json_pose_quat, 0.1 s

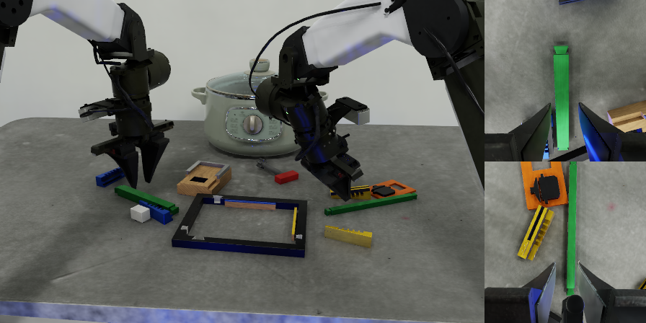R 381 -135 34, 23 -41 -88, -89 -45 -3, 22. L 382 201 42, 1 -2 -100, 85 -52 2, 28. Camera -338 -46 368, 93 9 -37, 10 -99 0
{"right": {"position": [0.381, -0.135, 0.034], "rotation": [0.115, 0.826, -0.510, 0.212], "gripper": 0.022}, "left": {"position": [0.382, 0.201, 0.042], "rotation": [0.009, 0.872, 0.490, 0.000], "gripper": 0.028}}

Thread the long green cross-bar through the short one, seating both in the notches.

{"right": {"position": [0.379, -0.143, 0.032], "rotation": [0.136, 0.820, -0.512, 0.219]}, "left": {"position": [0.379, 0.203, 0.039], "rotation": [0.002, 0.871, 0.491, -0.001]}}
